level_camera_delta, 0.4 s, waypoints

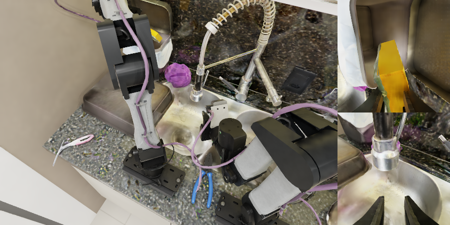R 130 609 422, -20 27 94, 98 0 21, 21. L -107 474 700, 32 73 61, 32 -69 65, 16. Camera 876, 0 82 57, 100 0 0

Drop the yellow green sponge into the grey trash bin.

R500500500500500500499 L493503524499501500484
